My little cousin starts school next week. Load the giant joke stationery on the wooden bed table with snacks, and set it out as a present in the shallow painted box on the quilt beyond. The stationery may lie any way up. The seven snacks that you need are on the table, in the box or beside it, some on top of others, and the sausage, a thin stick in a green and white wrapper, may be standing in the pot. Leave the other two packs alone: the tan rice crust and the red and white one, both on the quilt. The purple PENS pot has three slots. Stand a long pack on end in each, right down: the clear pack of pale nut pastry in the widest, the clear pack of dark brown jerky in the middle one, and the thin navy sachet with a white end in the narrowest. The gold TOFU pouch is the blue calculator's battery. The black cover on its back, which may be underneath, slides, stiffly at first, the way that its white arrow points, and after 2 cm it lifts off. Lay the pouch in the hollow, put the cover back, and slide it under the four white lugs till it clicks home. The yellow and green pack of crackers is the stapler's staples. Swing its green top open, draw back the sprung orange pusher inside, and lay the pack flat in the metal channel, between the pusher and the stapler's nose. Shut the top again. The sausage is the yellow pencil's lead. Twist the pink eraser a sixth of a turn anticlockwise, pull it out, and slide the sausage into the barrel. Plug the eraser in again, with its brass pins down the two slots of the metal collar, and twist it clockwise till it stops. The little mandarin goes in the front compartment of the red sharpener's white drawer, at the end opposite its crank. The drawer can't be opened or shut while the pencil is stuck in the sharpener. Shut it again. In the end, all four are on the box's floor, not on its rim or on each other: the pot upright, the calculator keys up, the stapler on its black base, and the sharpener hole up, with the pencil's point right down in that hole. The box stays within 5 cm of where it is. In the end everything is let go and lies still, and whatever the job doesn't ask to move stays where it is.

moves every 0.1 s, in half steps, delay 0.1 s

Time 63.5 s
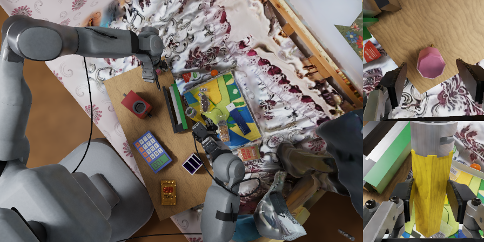C587 R514800270473577559570474566037e520740137 L471812319498600499401499513058e408673309

L499516503
L498516501
L499516503
L499510503
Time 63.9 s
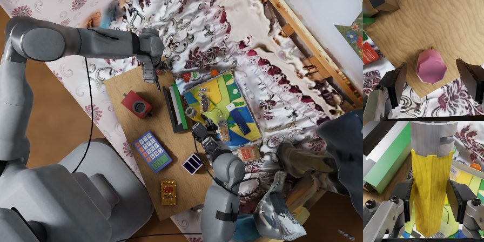C587 R514800270473577559570474566037e520740137 L471814319498600499401499513058e409675309

L499504503
hold
hold
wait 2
L500502500500500500460
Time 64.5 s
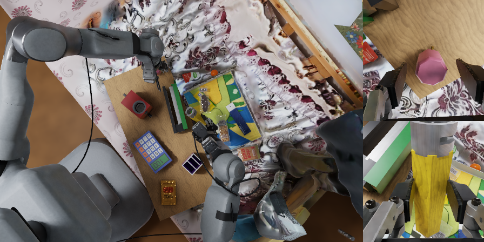C587 R514800270473577559570474566037e520740137 L471815319498600499401498513058e410675309

L500502500500500500460
L500502500500500500460
L500500500500500500465
L498500501500500500465
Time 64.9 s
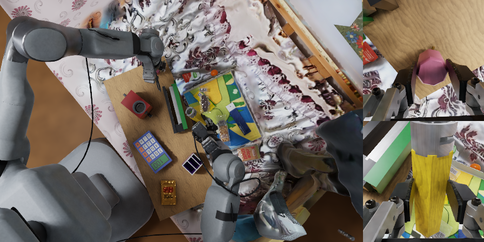C587 R514800270473577559570474566037e520740137 L471815319498600499401498513035e409675309

L500500500500500500465
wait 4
L500456496499502496490
L504410492498504494490
L525400476494512483490
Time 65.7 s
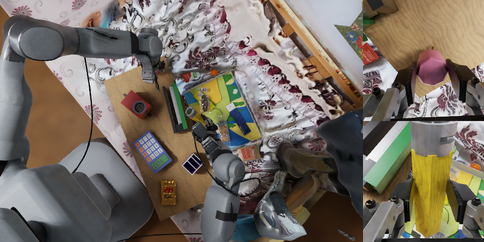C587 R514800270473577559570474566037e520740137 L471807319500600499401500514035e405672309

L541418455488518473490
L541432442485520471490
L544432439487520471490
L550434434489522470490
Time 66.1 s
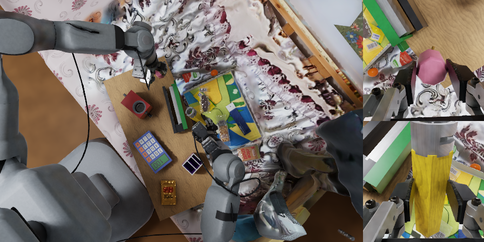C587 R514800270473577559570474566037e520740137 L478794311516598490405518525035e395665310

L549436431491522469490
L549442431491520469490e453508511
L548446429491520469490e455516512
L541458438491516471490
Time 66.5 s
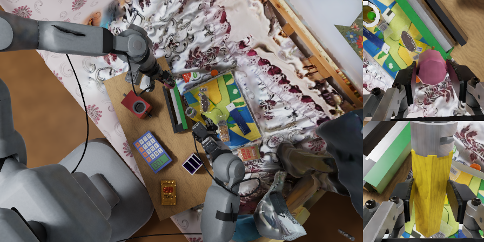C587 R514800270473577559570474566037e520740137 L489783298535592481416540537035e387664311

L529472451494512477490
L520482463496510482490
L517486470496508489490
L514490475496506489490
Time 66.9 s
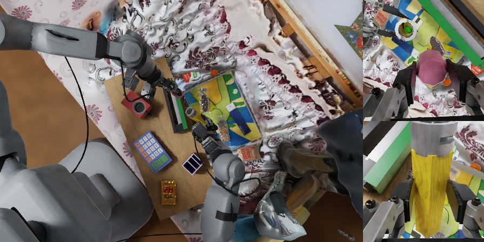C587 R514800270473577559570474566037e520740137 L495777290547584474427554542035e382667313

L511492479498506488490
L508496480498506490490
L509494484498504490490
L508494486499504492490
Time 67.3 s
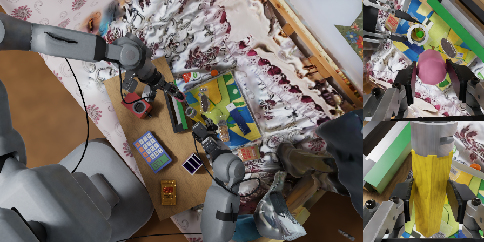C587 R514800270473577559570474566037e520740137 L498776287553580471433560544035e381669313

L507496485497504492490
L509494484497504492490
L504496488498504494490
L504496492
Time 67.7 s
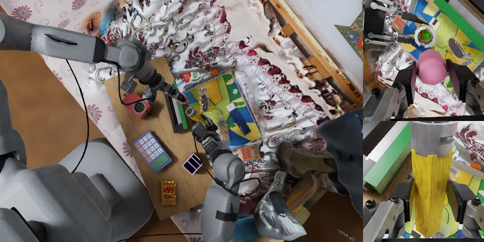C587 R514800270473577559570474566037e520740137 L499776285556577469437564545035e380671314

L500498496
L500498496
L501496497
L501496497
L501496497
L501496497
L501496497
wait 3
L503512484
L504524471
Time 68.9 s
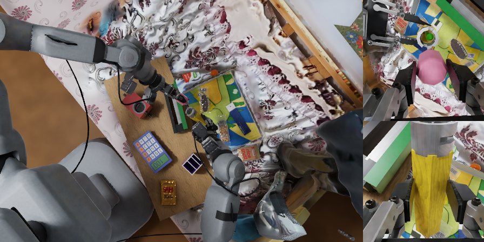C587 R514800270473577559570474566037e520740137 L500776284557576469438564545035e380671314

L500522472
L503520480
L509520484
L506522481
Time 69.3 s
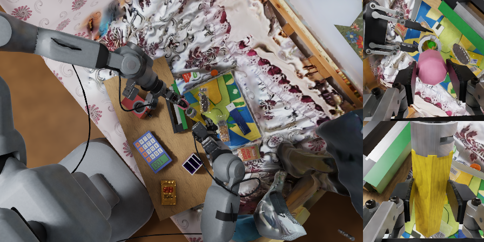C587 R514800270473577559570474566037e520740137 L501779279557576468438565545035e383672314

L502514489
L504510492
L507512495
L507512495
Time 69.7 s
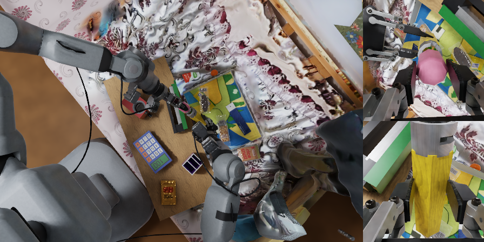C587 R514800270473577559570474566037e520740137 L502782277556576468438565545035e385673314

L508512499
L510512498
L508512499
L506508500
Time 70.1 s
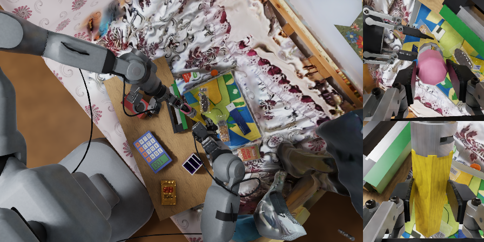C587 R514800270473577559570474566037e520740137 L503784276556576468438565545035e388674314

L503504501
hold
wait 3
L504506500
L508510497
